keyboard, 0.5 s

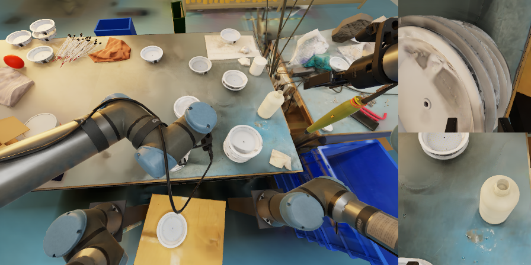R 401 340 334, -6 87 48, 99 2 10, 87. L -76 569 169, -28 96 0, 22 6 -97, 35. Camera 766, 4 91 42, 100 -4 0

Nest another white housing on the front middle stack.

L> r1 x35
